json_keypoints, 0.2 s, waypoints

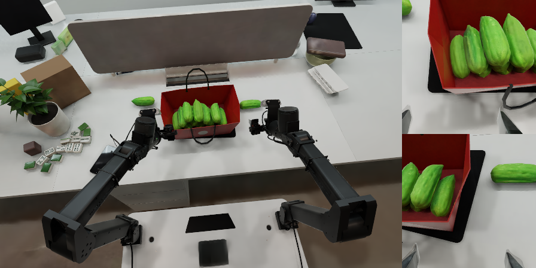R 363 -238 188, 74 27 -62, 17 -96 -22, 69. L 355 158 205, 73 -23 -65, -12 -97 21, 69. Camera -99 29 918, 50 -3 -86, -9 -100 -2
{"right": {"points": [274.4, -270.0, 261.7, 355.9, -194.9, 197.5, 370.9, -280.9, 178.2]}, "left": {"points": [267.6, 185.9, 282.8, 349.4, 114.7, 214.6, 360.1, 201.4, 195.5]}}

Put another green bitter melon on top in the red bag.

{"right": {"points": [272.1, -270.2, 254.5, 350.6, -195.5, 186.0, 364.9, -282.4, 166.9]}, "left": {"points": [267.6, 185.9, 282.7, 349.3, 114.4, 214.6, 360.0, 201.6, 195.4]}}
